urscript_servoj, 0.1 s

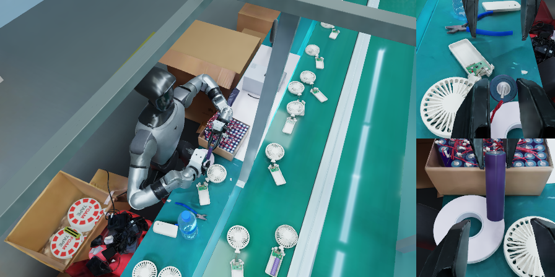R joints -28 -53 29 -40 42 43 38, 176 -2 149, 0 85 -53, 100 -3 -4, 42. L joints -7 74 -21 -23 -47 1 -55, 176 67 151, -1 -93 -38, -100 -1 4, 18. Camera 433 -469 1128, -25 49 -84, 89 45 0
servoj([-0.4827, -0.9318, 0.4981, -0.6952, 0.7401, 0.7477, 0.6602]) # right
rq_move(123) # right
servoj([-0.1290, 1.2931, -0.3747, -0.4063, -0.8232, 0.0101, -0.9526]) # left
rq_move(199) # left

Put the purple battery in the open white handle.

servoj([-0.5056, -0.9187, 0.5109, -0.6906, 0.7226, 0.7454, 0.6653]) # right
rq_move(125) # right
servoj([-0.1572, 1.2837, -0.3742, -0.4158, -0.8239, 0.0175, -0.9495]) # left
rq_move(255) # left
